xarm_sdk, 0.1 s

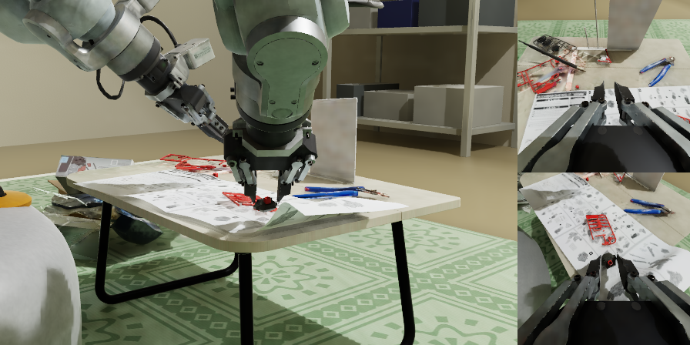R 360 -207 35, 39 63 -67, 85 -52 1, 24. L 440 7 70, 76 5 -65, 6 -100 0, 15. Camera -53 -805 198, 55 82 -18, 83 -56 0
right.set_servo_cartesian([360.2, -206.6, 35.1, 179.5, -47.8, 58.9])
right.set_gripper_position(226)
left.set_servo_cartesian([440.2, 7.1, 70.1, 179.8, -49.6, 3.7])
left.set_gripper_position(139)

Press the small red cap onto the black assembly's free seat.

right.set_servo_cartesian([360.2, -206.7, 35.1, 179.5, -47.8, 58.9])
right.set_gripper_position(0)
left.set_servo_cartesian([451.7, 79.6, 28.8, 179.6, -50.0, 21.9])
left.set_gripper_position(135)
